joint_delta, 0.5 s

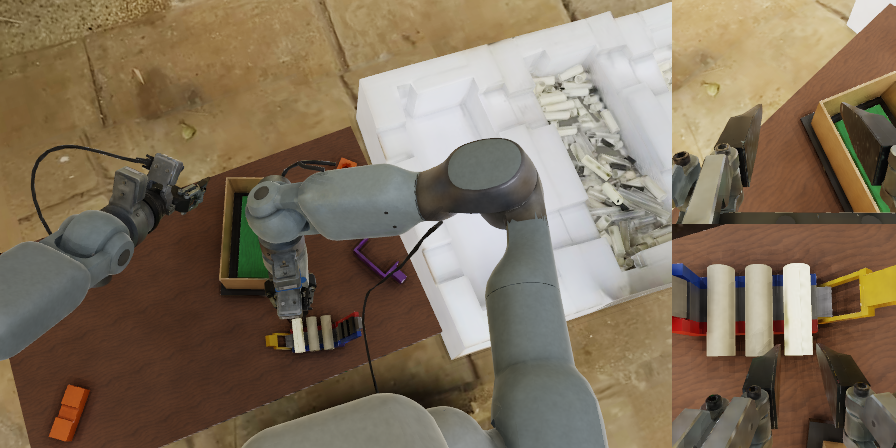R joints 14 74 -82 80 8 21 -69, 316 8 210, -42 7 -91, 16 99 0, 25. L joints 134 48 -68 -97 -104 4 -4, 596 114 352, 54 -46 -71, -65 -76 1, 52. Camera 98 -5 1447, 29 -9 -95, -29 -96 0

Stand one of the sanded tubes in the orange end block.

R488506495493491497509499 L500500500500500500500499
